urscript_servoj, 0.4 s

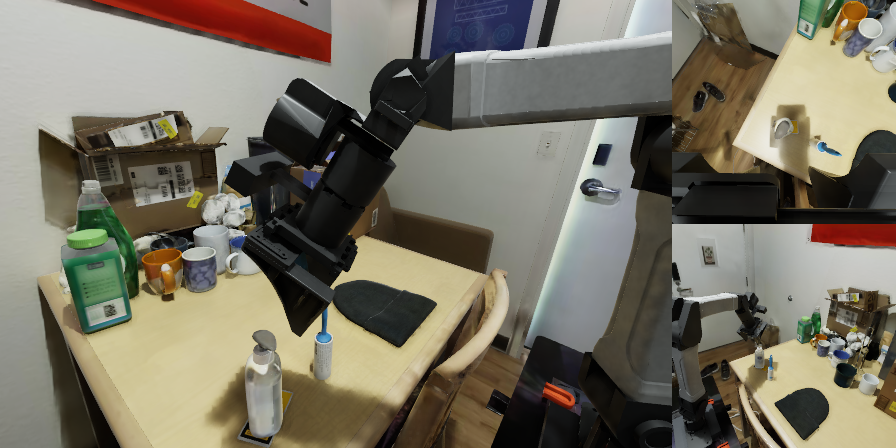R joints 31 95 88 -54 3 4, 322 191 213, 44 21 -87, 45 -89 1, 73. Camera 107 409 425, 61 -72 -33, -75 -66 5
servoj([0.5485, 1.6648, 1.5355, -0.9367, 0.0461, 0.0631])
rq_move(2)

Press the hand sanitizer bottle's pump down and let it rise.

servoj([0.5537, 1.6225, 1.5488, -0.9079, 0.0520, 0.0723])
rq_move(1)
